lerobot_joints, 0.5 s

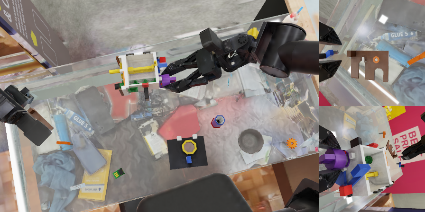R joints 73 -133 -34 -98 -84 -18 38, 417 -63 50, -2 87 -49, 97 -11 -23, 39. L joints -75 76 -78 -110 -25 -19 -79, 443 364 65, 22 15 -96, -57 82 -1, 29. Camera 167 23 961, 20 -5 -98, -24 -97 0
{"right_j1.pos": 73.2, "right_j2.pos": -132.8, "right_j3.pos": -33.6, "right_j4.pos": -97.8, "right_j5.pos": -83.5, "right_j6.pos": -18.4, "right_j7.pos": 37.6, "right_grip.pos": 38, "left_j1.pos": -75.1, "left_j2.pos": 75.7, "left_j3.pos": -77.7, "left_j4.pos": -109.8, "left_j5.pos": -25.1, "left_j6.pos": -19.2, "left_j7.pos": -78.6, "left_grip.pos": 28}

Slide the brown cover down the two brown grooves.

{"right_j1.pos": 73.2, "right_j2.pos": -132.8, "right_j3.pos": -33.6, "right_j4.pos": -97.8, "right_j5.pos": -83.5, "right_j6.pos": -18.4, "right_j7.pos": 37.6, "right_grip.pos": 0, "left_j1.pos": -72.6, "left_j2.pos": 75.3, "left_j3.pos": -79.5, "left_j4.pos": -110.0, "left_j5.pos": -27.9, "left_j6.pos": -17.3, "left_j7.pos": -75.6, "left_grip.pos": 29}
